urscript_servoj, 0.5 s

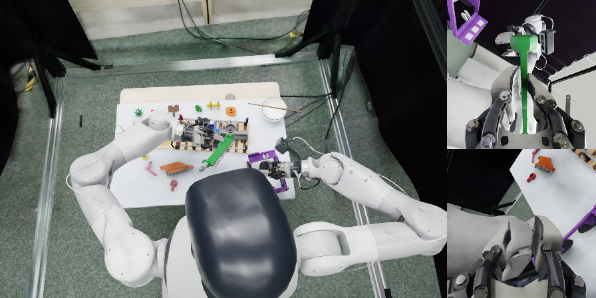R joints 74 -12 -104 -125 28 -36 24, 279 -137 212, 10 94 -33, 62 -32 -72, 27. L joints 14 -55 15 -75 -99 6 -67, 390 -4 241, -27 -96 -7, 57 -22 79, 8. Camera 9 16 1235, 33 -2 -94, -5 -100 0
servoj([1.2920, -0.2108, -1.8194, -2.1758, 0.4907, -0.6337, 0.4250]) # right
rq_move(200) # right
servoj([0.2525, -0.9573, 0.2660, -1.3127, -1.7215, 0.1086, -1.1648]) # left
rq_move(238) # left

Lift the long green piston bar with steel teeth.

servoj([1.3491, -0.0395, -1.8241, -2.1762, 0.0358, -0.6985, 0.2061]) # right
rq_move(199) # right
servoj([0.2525, -0.9572, 0.2660, -1.3140, -1.7215, 0.1086, -1.1647]) # left
rq_move(255) # left
